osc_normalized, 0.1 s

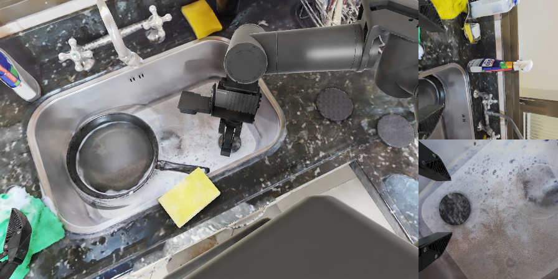R 383 -157 49, 0 0 -100, 78 -63 0, 85. L 371 337 314, 92 -25 -29, -26 -97 1, 108. Camera 146 24 821, 31 -15 -94, -45 -89 0

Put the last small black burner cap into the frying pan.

[0.007, -0.003, -0.057, -0.001, -0.007, 0.003, -0.57, 0.000, 0.000, 0.000, 0.000, 0.000, 0.000, -1.00]
